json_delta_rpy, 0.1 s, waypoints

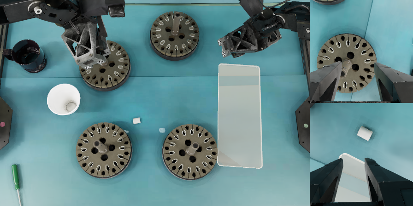R 201 -209 59, 10 26 -96, 35 -91 -21, 24. L 153 106 196, 10 -42 -90, -97 -22 0, 37. Camera -157 6 797, 28 -1 -96, 0 -100 1

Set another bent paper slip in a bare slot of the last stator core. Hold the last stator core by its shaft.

{"right": {"position": {"x": 13.9, "y": 1.4, "z": -2.3}, "rotation": {"roll": -2.0, "pitch": 2.4, "yaw": -2.5}, "grip": 0.39}, "left": {"position": {"x": 10.1, "y": 11.7, "z": -20.4}, "rotation": {"roll": 0.5, "pitch": 0.1, "yaw": -2.0}, "grip": 0.59}}
